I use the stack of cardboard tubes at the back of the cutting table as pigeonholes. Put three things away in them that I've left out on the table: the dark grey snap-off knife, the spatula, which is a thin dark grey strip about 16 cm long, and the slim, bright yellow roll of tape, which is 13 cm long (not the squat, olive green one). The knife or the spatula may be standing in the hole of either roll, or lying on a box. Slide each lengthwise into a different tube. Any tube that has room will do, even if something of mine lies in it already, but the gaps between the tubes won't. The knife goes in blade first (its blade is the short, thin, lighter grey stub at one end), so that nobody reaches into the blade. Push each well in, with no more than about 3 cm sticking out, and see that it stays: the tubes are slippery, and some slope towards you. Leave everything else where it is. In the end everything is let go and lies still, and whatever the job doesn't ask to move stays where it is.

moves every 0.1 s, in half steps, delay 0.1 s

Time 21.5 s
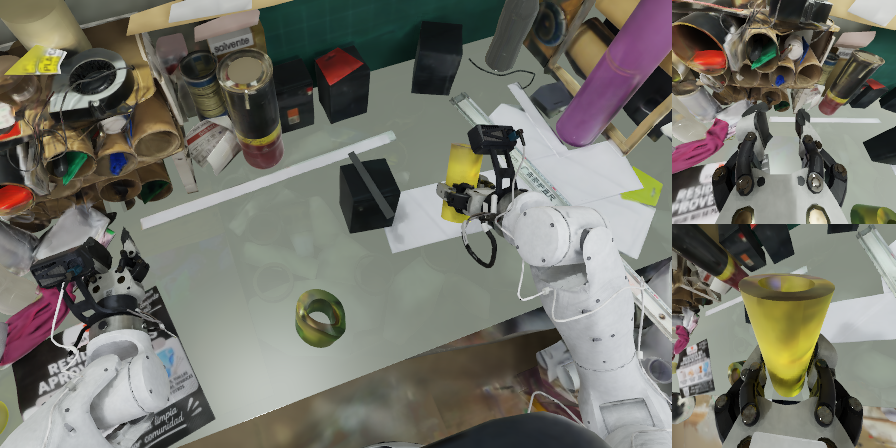C565 R547687355462565566592533521051e606692261 L411681326471515594594485531036e398634204

R454490492495494502490e517472529 L539510469499506502513e496514482
R446494489491494501490 L546504461502508505513
R428490483488492504490 L561508454502510507508
R454492492492496504490e498476529 L536510470499506504500
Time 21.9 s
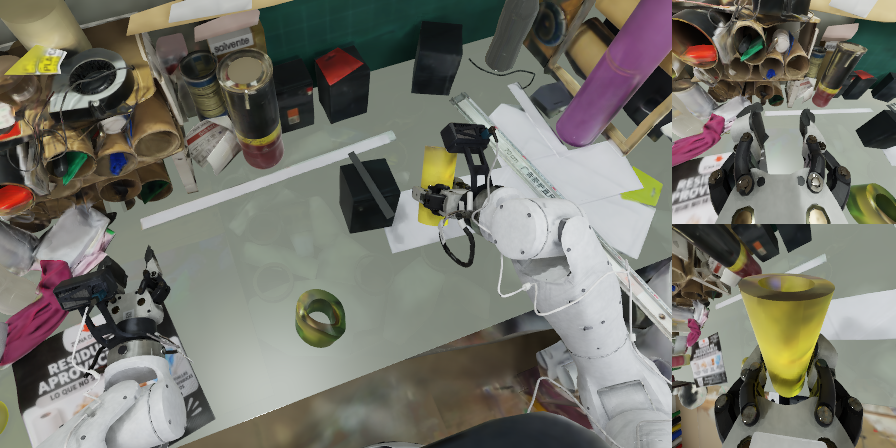C565 R536686352457568560590537523051e605688267 L420682319475513596596488527048e397635200

R454492492492494504490e502472530 L538510471499506504513
R446496489490494503490 L546506461502508507513
R427492485488492504490 L559512453500510506508
R452494491493494502490e486480527 L537510468499506502500
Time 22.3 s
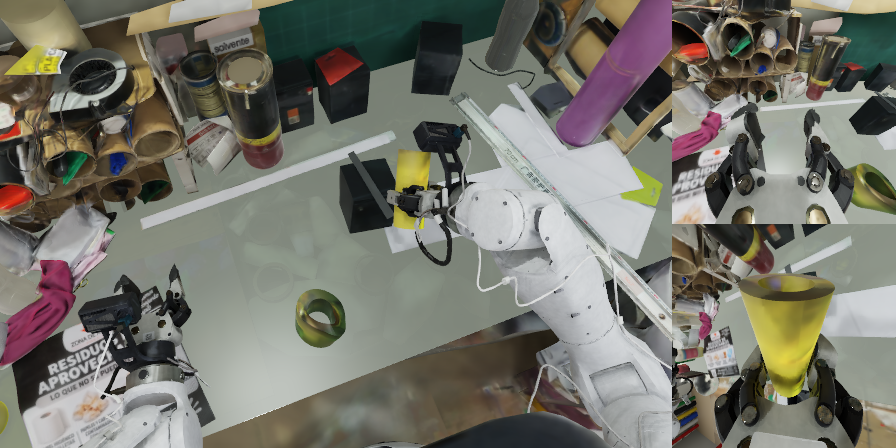C565 R524685349453571552588541524051e602684272 L428683312479511597597492522060e397636198

R454494492493496502490e491476526 L539508469501506503513
R446498489490496503490 L546508461502508507513
R428496483488492504490 L559514453500510506509
R453496490492494504490 L536510470499506504500e501516492
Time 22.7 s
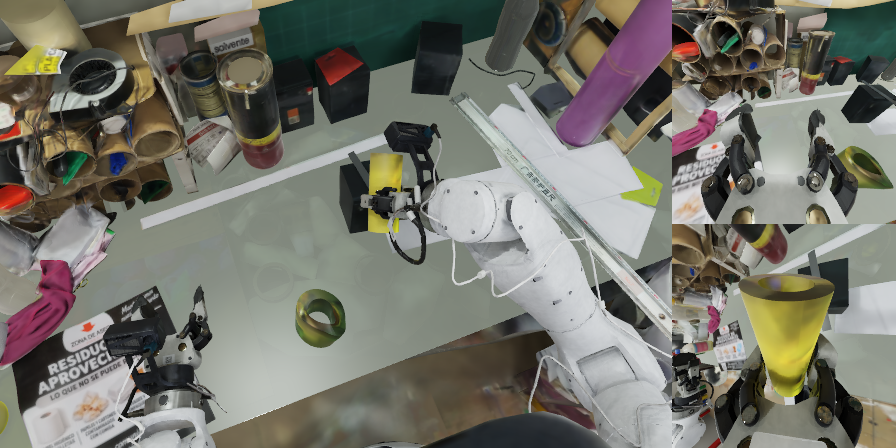C565 R513685346449573545586545524051e597681277 L437685305483510598598496517072e397638197

R452496491492494504490e482480521 L539510469499506504513e501518492
R440498489490494505490e477478524 L546506461501506504512
R431498486488492504490 L559508453501510504508
R454498492492496504490 L540510470501506504500
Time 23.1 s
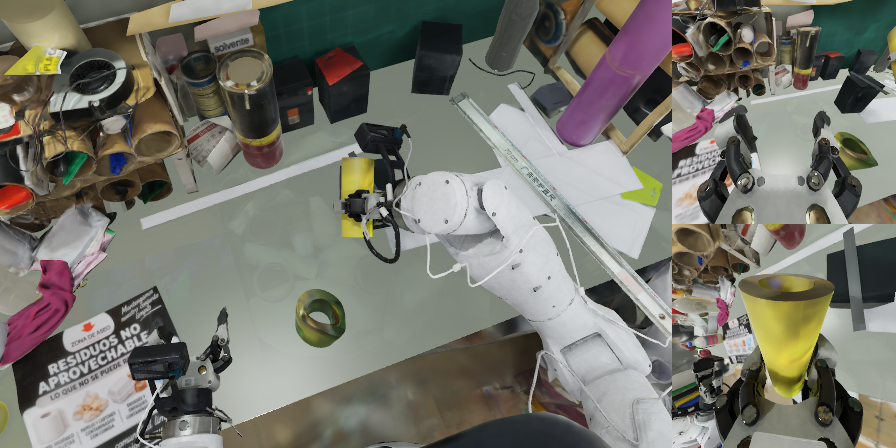C565 R502685343445574537583550524051e591678281 L445686297487509599599500513084e397641195

R453500490492496504490 L517506489
R439500487490494503490e465482515 L506502500
R424500481488492504490e455478518
R456498493493496502490
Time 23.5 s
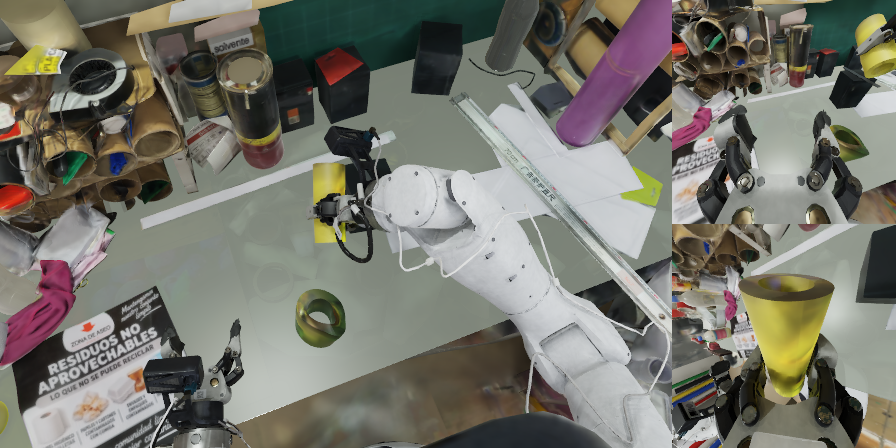C565 R490685340441575530581554524051e584677284 L449687295489509599599501511085e397642196

R454500492492496504490
R440500489490494505490
R426500482487492506490
R453498490492494504490
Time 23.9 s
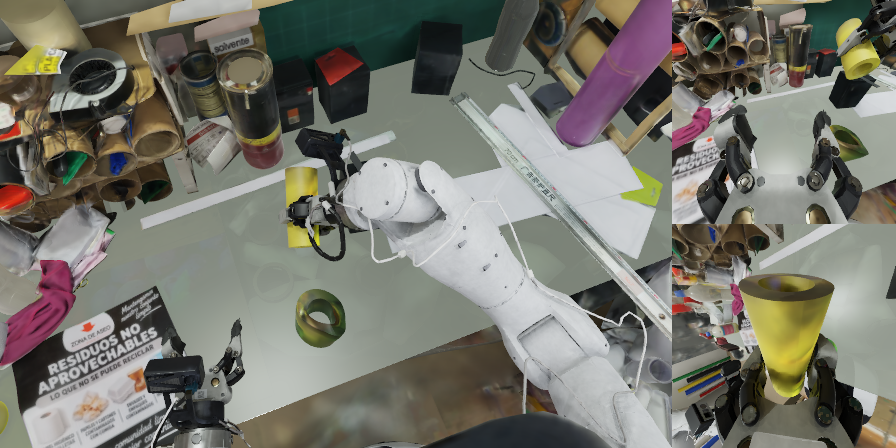C565 R479685337438575522578558523051e576674285 L449687295489509599599501511085e397642196

R453500490490494503490e471480509
R441500487488494504490e461474509
R427500485488492504490
R453500490493496502490
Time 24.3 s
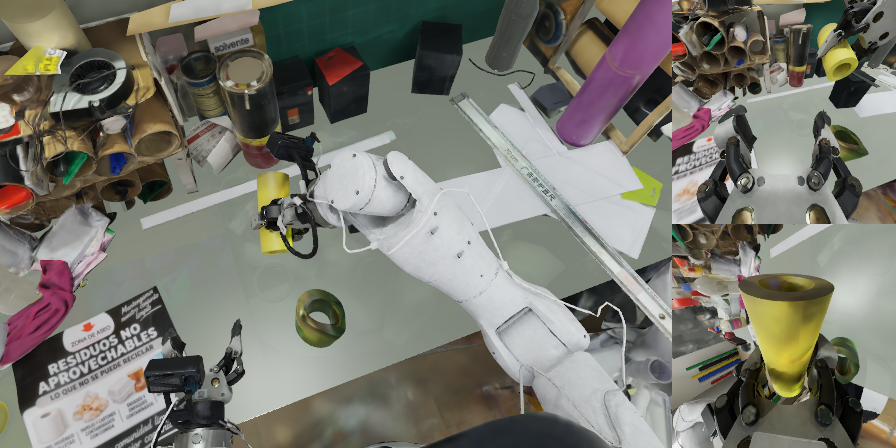C565 R467686334435575513575562522051e567671286 L449687295489509599599501511085e397642196

R453500490492496504490
R440500489490494505490
R431498484488492504490 Le500488506
R453496490492496504490 Le500488506
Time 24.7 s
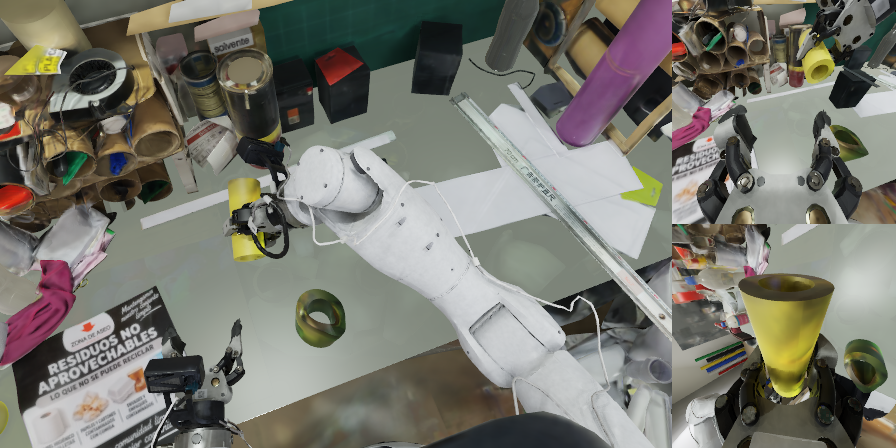C565 R456686331433574505573565521051e558667285 L449687295489509599599501511085e397642196

R462496493492498504490
R464498494492498504490
R464498494495496502490
R472498496495496502490
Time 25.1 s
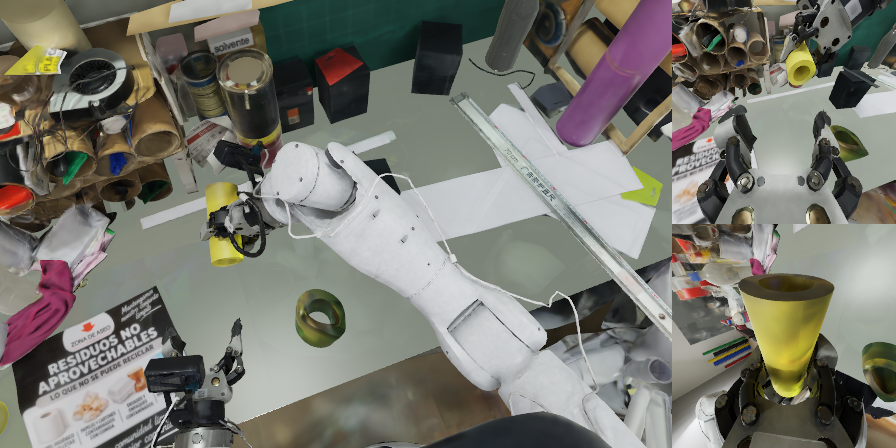C565 R448687329431572499571568519051e551663284 L449687295489508599599501511085e397641197

R478496496
R482496498
R484496498497500501490
R487498500e494482504
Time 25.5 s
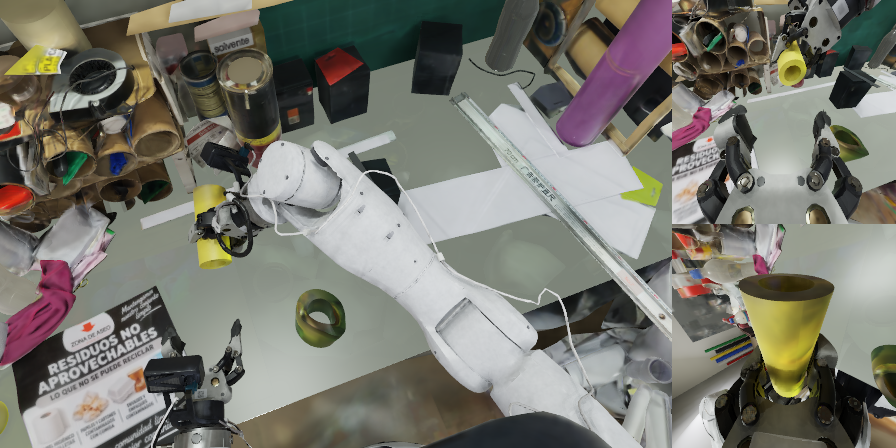C565 R444687328431572496570569519051e547660283 L449687295489508599599501511085e397641197

R489496500497498501490e498482506 Le500488506
R493500502 Le499488508
R491500501499500502490
R490498499
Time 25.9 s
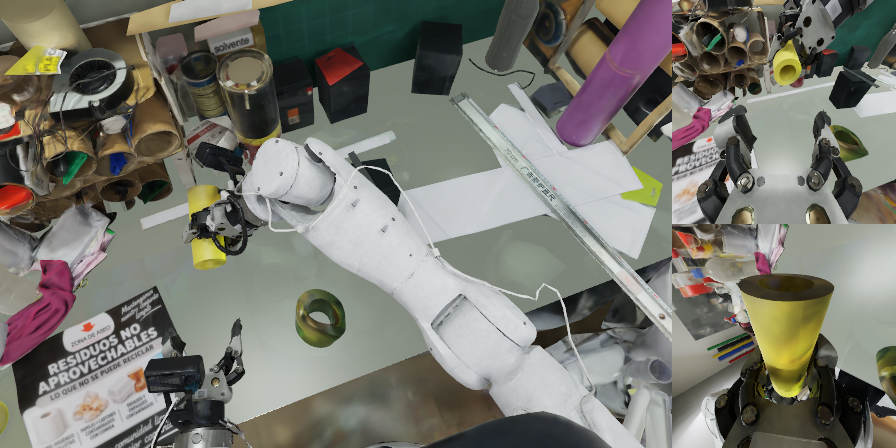C565 R441686328430571495570570518051e545657283 L449687295489508599599501511085e397640198

R496500501
hold
hold
hold
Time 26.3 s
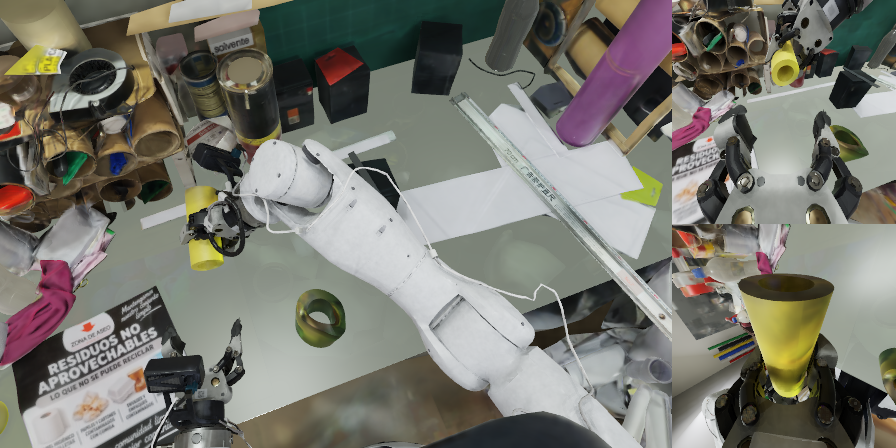C565 R441687327430571495569570518051e545657283 L449687295489508599599501511085e397640199

hold
L498494529500500487500
L498490559501498475500
L495482562502498477500
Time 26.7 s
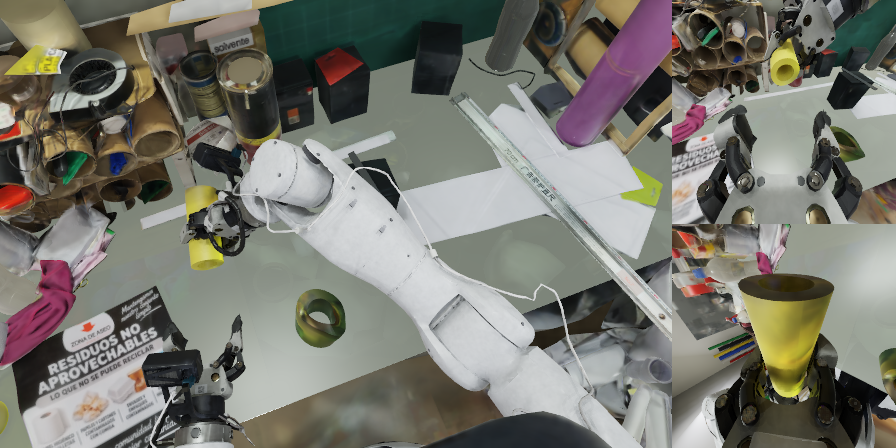C565 R441687328430571495569570518051e545657283 L449687298489510599599495511085e398640200

L496484558501498479500
L494486557501496479500
L498482554502496482500
L498490535502498488500
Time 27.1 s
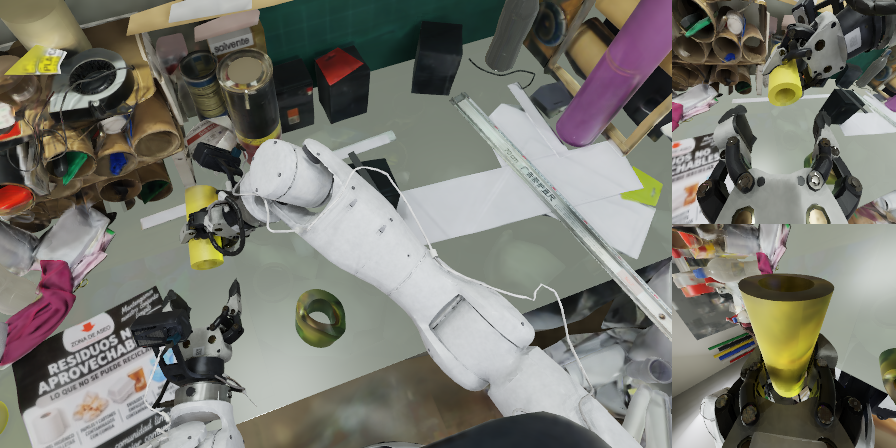C565 R441686328430571495569570518051e545657283 L449684310489511599597479513085e399641204

L496494528502500494493
L495500526499500497493
L495496526500500500495
L496494522
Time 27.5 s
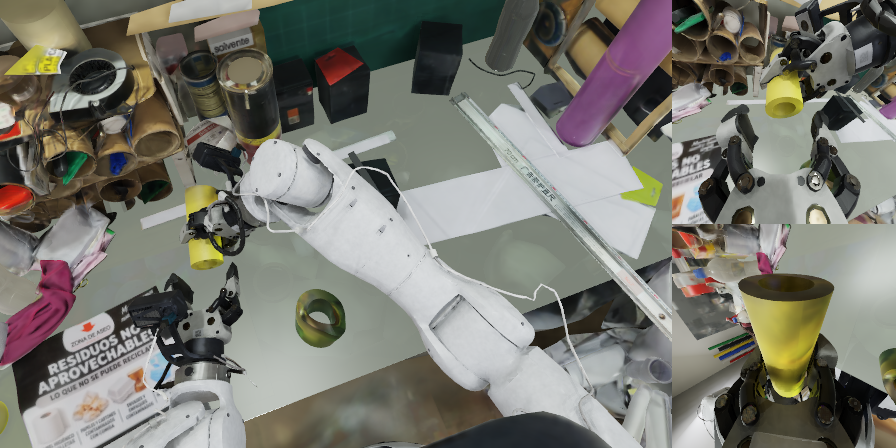C565 R441686328430571495569570518051e545657283 L448684316489512599596475513079e400641207

L496496518
L497496514501500498500
L497494514
L497496514
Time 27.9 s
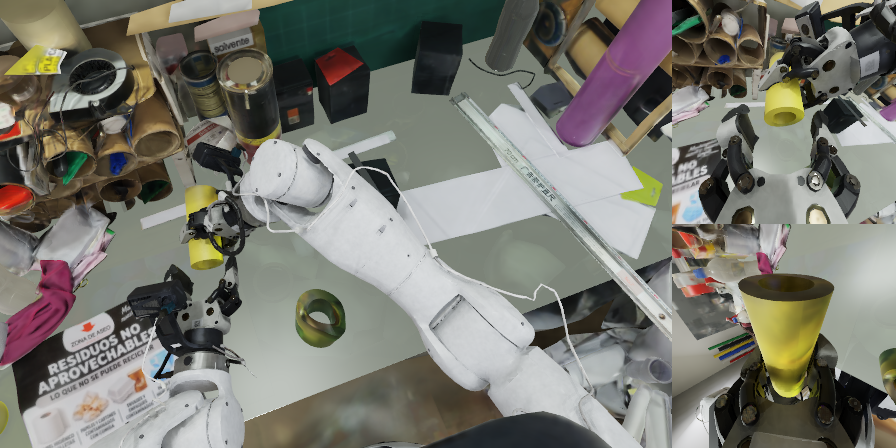C565 R441686328430571495569570518051e545657283 L448683319490511599596475513079e401641209

L497496514
L499496510e504490512
L498496506500498500460e503490510
L499498502500500500460
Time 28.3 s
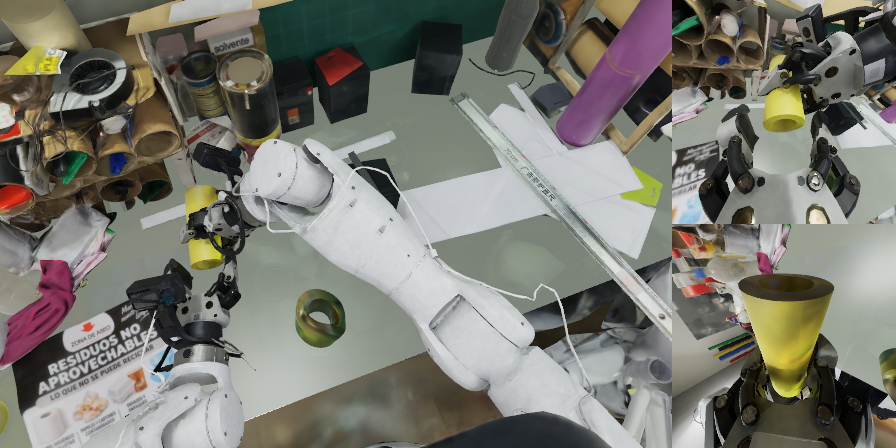C565 R441686328430571495569570518051e545657283 L447683321489511599596474513073e401640210

L500500500500500500460
L498502499500500500460
L498500499500500500460
L498500499500500500460
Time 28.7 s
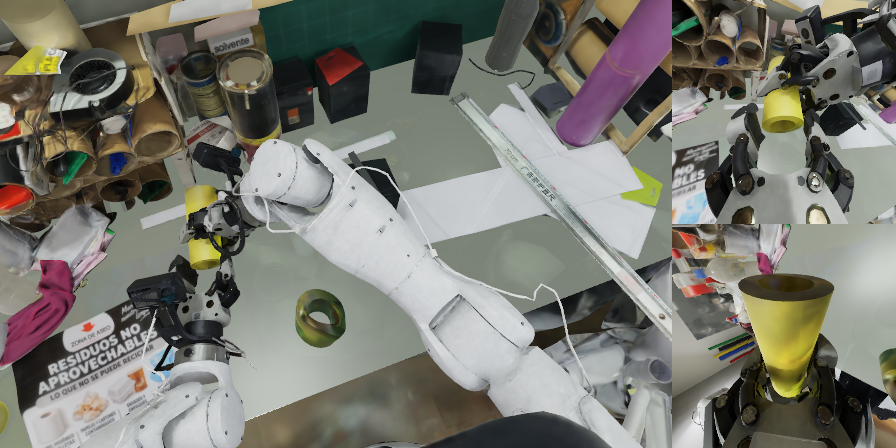C565 R441686328429571495569570518051e545657283 L448683321490511599596474513059e401639211

hold
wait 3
R500500500498498499540
R500500500498500499540
R500500500500500500535
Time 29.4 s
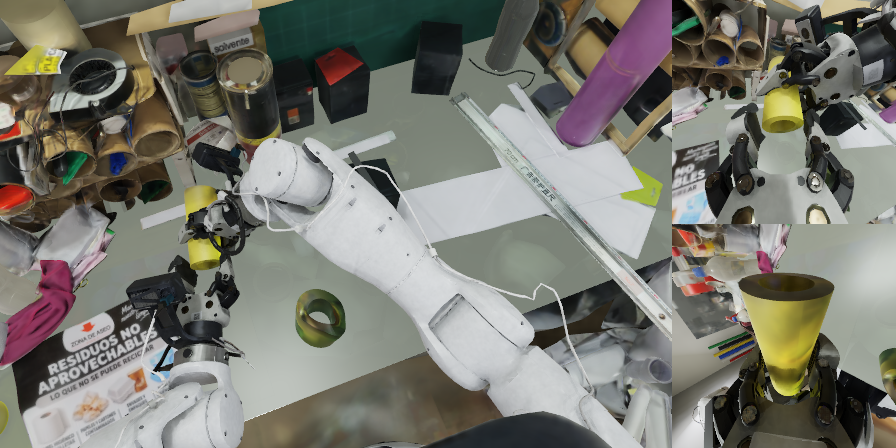C565 R441686328430571494569570518065e544657283 L447683321490511599596474513059e401639211

R500500500500500500515
R502504501
hold
hold
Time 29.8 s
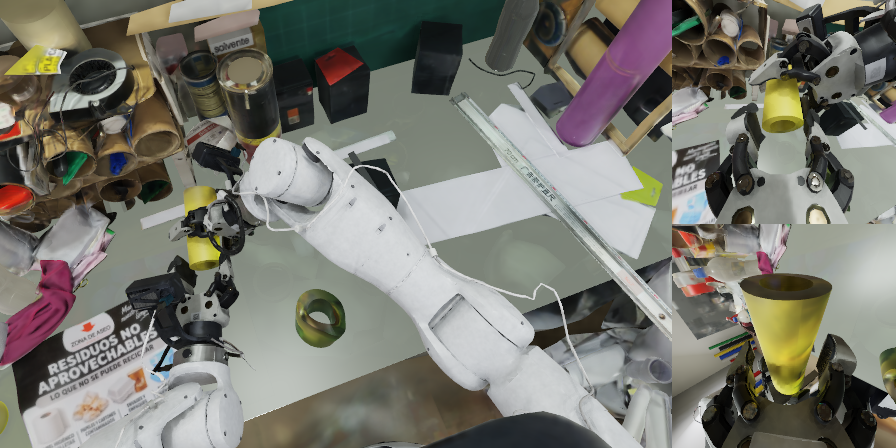C565 R441686328430571494569570518090e545657283 L447683321489511599596474513059e401639211

hold
R525482502501500498500 L485514499499498502490
R547464506 L470530496499496504490
R555456511505500498500 L462540493496496505490
R561484513509498493496 L464532519493490508490
